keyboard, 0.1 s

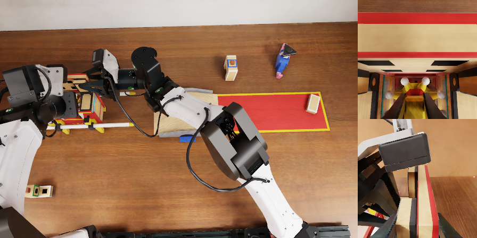R -250 595 342, -100 1 -4, -4 2 100, 31. L -305 641 309, -2 82 58, 100 -1 5, 16. Camera 793, 0 93 36, 100 0 0

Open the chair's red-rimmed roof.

R> x31 L> z11
